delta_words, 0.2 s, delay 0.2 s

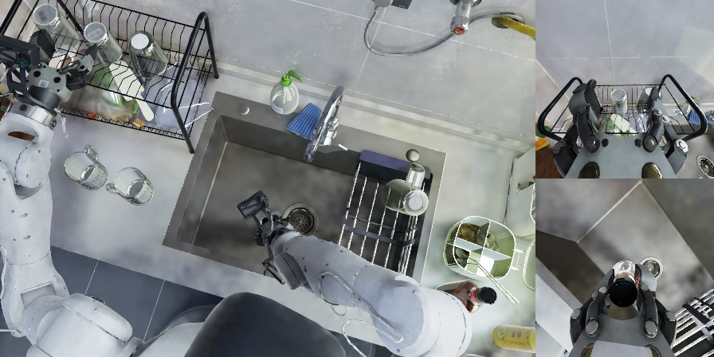R -5 1159 207, -32 82 48, 83 -1 56, 32. L -368 768 481, 29 2 96, 96 1 -29, 81. Camera 1173, 0 96 27, 100 0 0

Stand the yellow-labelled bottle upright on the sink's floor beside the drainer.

R left 1 away 3 tipaway 0 close 32 L right 0 tipaway 0 open 1
